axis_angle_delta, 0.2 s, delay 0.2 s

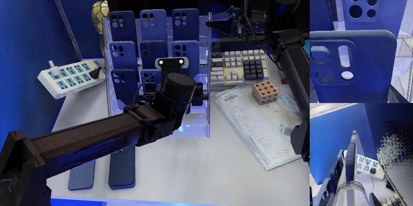R 578 -32 301, 6 100 5, 95 -5 -30, 41. L 423 63 212, 91 -2 -40, -2 -100 0, 71. Camera -121 2 766, 65 15 -74, 9 -99 -12

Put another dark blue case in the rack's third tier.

right position: 0.0 0.0 0.0; rotation: 0.05 0.06 -1.00 0.2; gripper: 2.6
left position: 1.9 -1.5 1.4; rotation: 0.00 -1.00 -0.07 17.0; gripper: 5.8
